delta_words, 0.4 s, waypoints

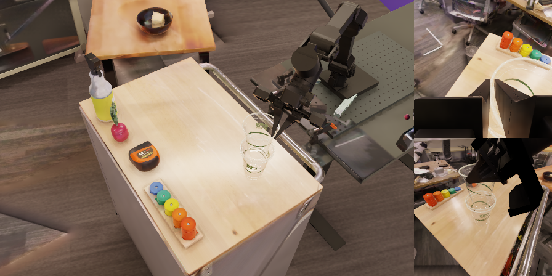R 173 718 619, -45 63 -64, -86 -11 50, 3. Camera 920, 0 76 65, 100 0 0

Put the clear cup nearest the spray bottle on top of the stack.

R down 25 near 1 tipaway 0 close 3
